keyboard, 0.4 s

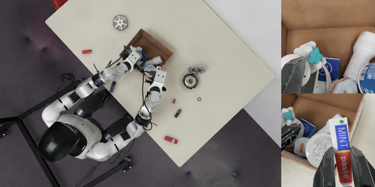R 81 995 138, 15 61 78, 97 8 -25, 17. L -4 1053 241, 60 58 55, 69 -4 -72, 67. Camera 1186, 0 100 5, 100 0 0

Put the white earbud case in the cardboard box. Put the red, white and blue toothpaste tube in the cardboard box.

R> a5 r5 w18 i2 e1 l1 x17 L> a13 r37 w17 i2 e3
